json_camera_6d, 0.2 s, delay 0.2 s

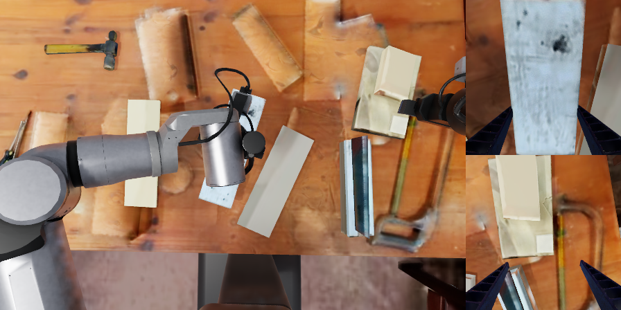R 437 -89 688, 10 -16 98, 96 26 -5, 102. L 4 -35 763, 10 -11 99, 95 30 -6, 88. Camera 833, -4 -8 -100
{"right": {"position": [0.437, -0.089, 0.688], "rotation": [0.246, -0.953, -0.175, 0.964, 0.259, -0.054], "gripper": 0.102}, "left": {"position": [0.004, -0.035, 0.763], "rotation": [0.288, -0.948, -0.136, 0.953, 0.297, -0.059], "gripper": 0.088}}

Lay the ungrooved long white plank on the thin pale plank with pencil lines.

{"right": {"position": [0.436, -0.089, 0.688], "rotation": [0.246, -0.953, -0.177, 0.964, 0.259, -0.054], "gripper": 0.103}, "left": {"position": [-0.020, -0.045, 0.744], "rotation": [0.264, -0.954, -0.142, 0.960, 0.274, -0.055], "gripper": 0.047}}
